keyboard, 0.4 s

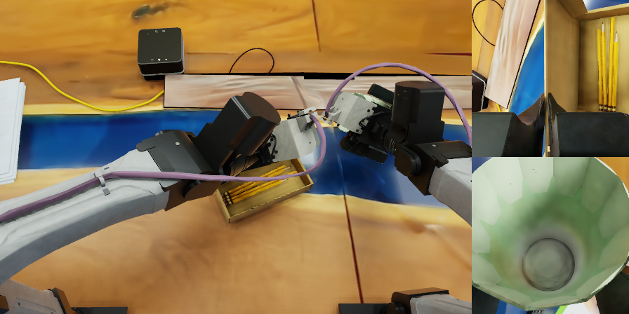R 307 591 389, -5 65 76, 38 -69 62, 82. L 30 535 313, 45 64 62, 33 53 -78, 2. Camera 729, 1 89 46, 100 -1 0

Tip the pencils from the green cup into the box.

R> d12 f7 w9 i4 e11 j12 x4 L> d21 f21 s44 i8 j4 x2
